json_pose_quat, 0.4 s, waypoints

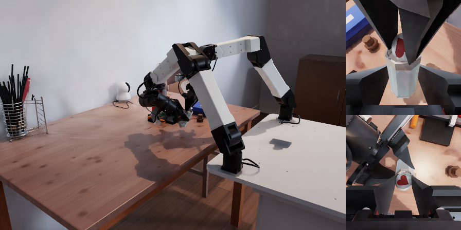R 303 88 115, 30 5 -95, 14 -99 0, 29. L 318 86 71, -36 -73 -59, -74 60 -29, 37. Camera -343 1109 502, 55 -77 -33, -81 -58 1
{"right": {"position": [0.303, 0.088, 0.115], "rotation": [0.012, -0.985, -0.072, -0.155], "gripper": 0.029}, "left": {"position": [0.318, 0.086, 0.071], "rotation": [0.334, 0.324, -0.830, 0.306], "gripper": 0.037}}

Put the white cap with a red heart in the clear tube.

{"right": {"position": [0.306, 0.088, 0.115], "rotation": [0.016, -0.985, -0.071, -0.157], "gripper": 0.039}, "left": {"position": [0.317, 0.085, 0.072], "rotation": [0.337, 0.324, -0.829, 0.308], "gripper": 0.000}}
